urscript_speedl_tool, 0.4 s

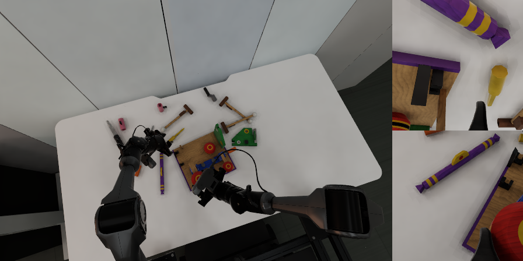R 17 804 65, -57 73 37, 55 1 83, 57. L -123 863 235, 34 86 37, -71 -2 70, 39. Camera 916, 0 95 31, 100 0 0

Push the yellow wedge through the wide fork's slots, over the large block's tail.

speedl(in_tool([-0.024, -0.003, 0.014, -0.01, 0.01, 0.01]), a=5) # right
rq_move(214) # right
speedl(in_tool([0.000, 0.000, 0.000, 0.00, 0.00, 0.00]), a=5) # left
rq_move(160) # left
